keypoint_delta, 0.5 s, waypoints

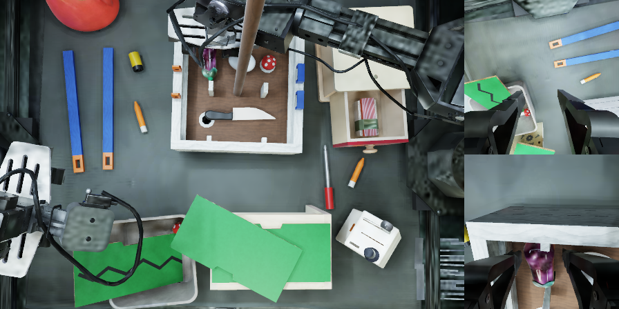R -26 632 212, -14 99 1, 99 14 -3, 48. L -240 493 -47, 0 100 0, 18 0 98, 42. Camera 701, 3 100 3, 100 -3 0

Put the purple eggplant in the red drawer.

R498492498499498503490500505 L500500500501500504499500496
